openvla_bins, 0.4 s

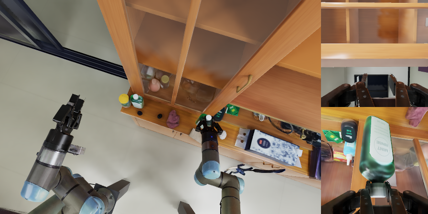R 252 61 1108, 11 -70 70, -99 -13 2, 30. L -279 -23 707, 33 -91 24, -1 25 97, 45. Camera 1363, 0 -25 -97

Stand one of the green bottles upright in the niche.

214 131 130 129 125 113 1 128 128 128 128 128 128 131
